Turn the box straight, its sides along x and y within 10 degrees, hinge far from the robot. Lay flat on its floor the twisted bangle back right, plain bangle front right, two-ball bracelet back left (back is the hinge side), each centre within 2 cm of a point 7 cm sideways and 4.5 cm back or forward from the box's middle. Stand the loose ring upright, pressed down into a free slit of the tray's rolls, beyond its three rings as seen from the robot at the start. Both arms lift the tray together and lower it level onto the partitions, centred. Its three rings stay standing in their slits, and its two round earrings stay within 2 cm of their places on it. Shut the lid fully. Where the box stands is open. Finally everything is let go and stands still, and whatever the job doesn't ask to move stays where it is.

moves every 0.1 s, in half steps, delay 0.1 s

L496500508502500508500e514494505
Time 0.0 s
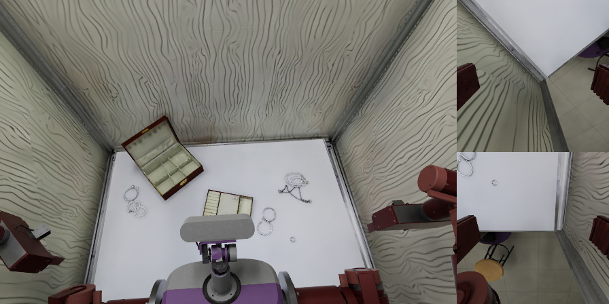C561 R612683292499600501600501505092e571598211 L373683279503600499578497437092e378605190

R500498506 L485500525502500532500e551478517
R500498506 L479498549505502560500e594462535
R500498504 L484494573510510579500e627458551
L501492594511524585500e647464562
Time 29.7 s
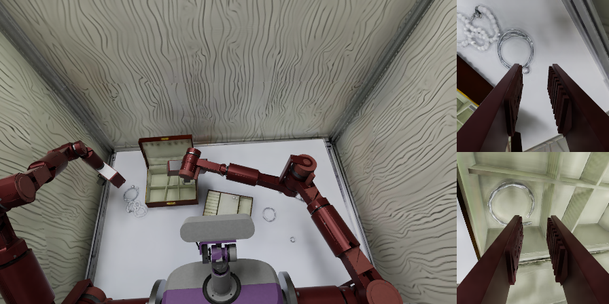C561 R446762369472595514405475481019e554692332 L373755358500600501418500557020e386614294

R542478492516472495500e557448521
R565484486519466491500e571432522
R592494475517464487500e583420519
R620508463513464483500e594410511
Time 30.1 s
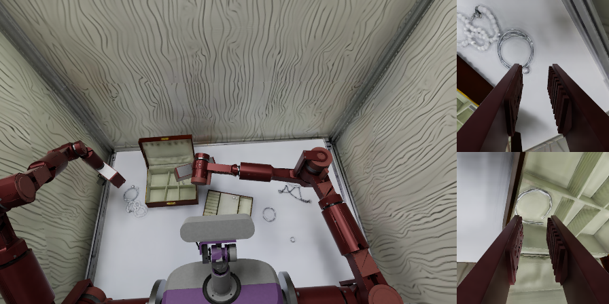C561 R457759366473594519411483457019e566680335 L373755358500600501418500557020e386614294

R649522452507464480500e600404500
R672532440501466476500e603402490
R688536428495474476500e601406478
R695534419491480477500e598410467
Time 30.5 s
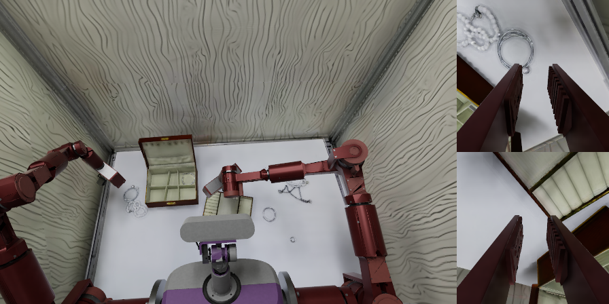C561 R490765353484597516425498434019e587660334 L373755358500600501418500557020e386614294

R689528414487484479500e590420461
R669522413485490483500e578432460
R641514420487494487500e564446462
R602508436490496491500e548462471
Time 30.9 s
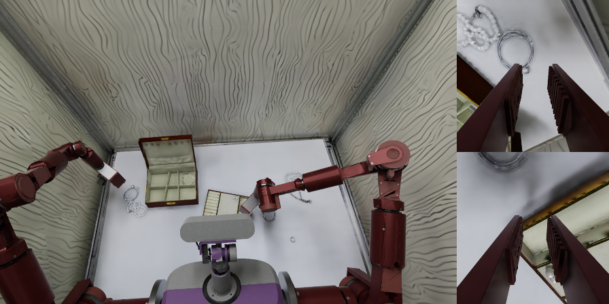C561 R528771334497600505432501426019e605645327 L373755358500600501418500557020e386614294

R558504463494500496500e527480481
R521502487e508492494
hold
hold
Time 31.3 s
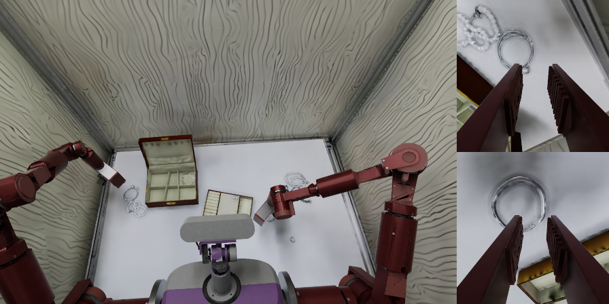C561 R539772326500600501433500426019e611640323 L373755358500600501418500557020e386614294

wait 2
R500508496
R498518492
R499522490500502498500
R501522488
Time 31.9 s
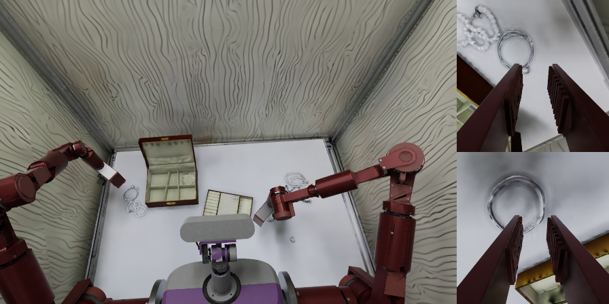C561 R539774326500600501432501426019e610641324 L373755358500600501418500557020e386614294

R500520492
R500520494
R500522496e482498503
R500520500e480496503
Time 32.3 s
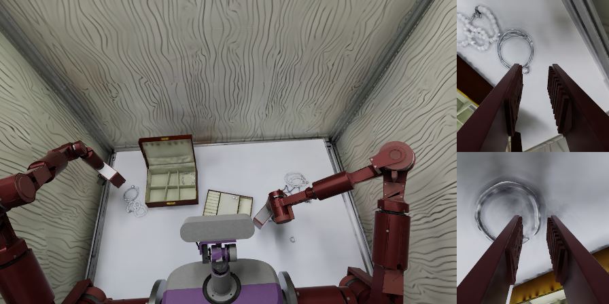C561 R539779324501600501432501426019e607643326 L373755358500600501418500557020e386614294

R500514500
R500508500
R500506500
R500506500
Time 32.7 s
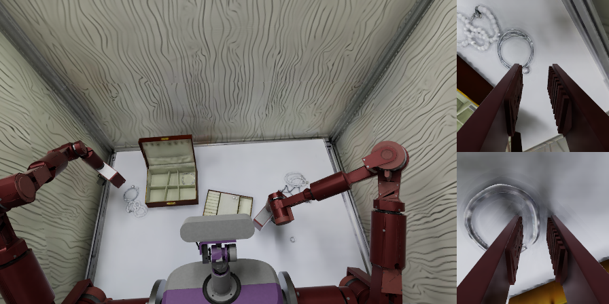C561 R539782323501600501432501426019e604643327 L373755358500600501418500557020e386614294

R500504500500502500481
R500502500500502500481
R500500500500500500493
R500500500500500500494
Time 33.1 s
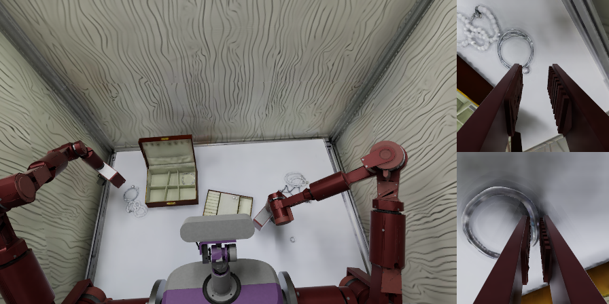C561 R539782324501600501432501427007e604643327 L373755358500600501418500557020e386614294

R500502500500500500494
R500488500
R498476500e501474486
R498472500e499470484
R500478500
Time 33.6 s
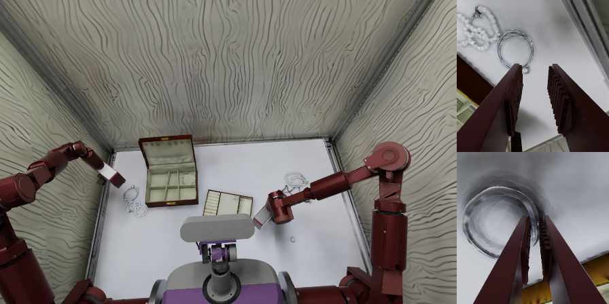C561 R539779324501600501432501427006e604641325 L373755358500600501418500557020e386614294

R498478502
R494476502
R494474500
R496476500
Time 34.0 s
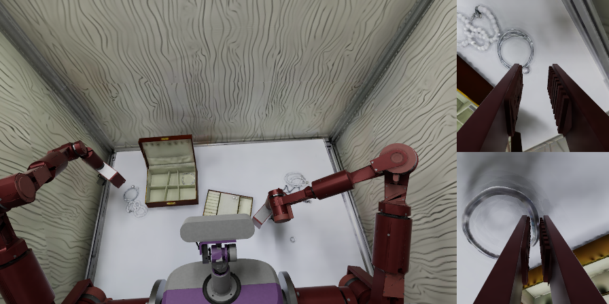C561 R538774324500600501432501427006e605637323 L373755358500600501418500557020e386614294

R498488502e497484490
Re494488494
hold
hold
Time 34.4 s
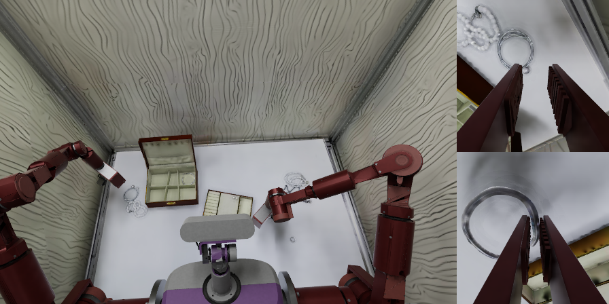C561 R538772324501600501432501427006e605635322 L373755358500600501418500557020e386614294

hold
R490500505e498504502
R462496526504502502494e483514511
R423494550508506504494e463524522
R388492566512512507494e440538531
